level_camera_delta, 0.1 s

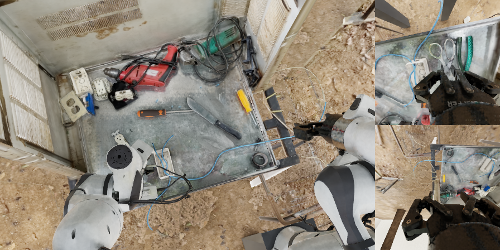R 340 861 268, -13 89 43, -95 0 -30, 88. L -178 1199 174, 0 100 1, -99 0 -14, 28. Camera 1255, 0 96 29, 100 0 0

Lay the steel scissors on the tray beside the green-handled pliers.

L498511500498500500472
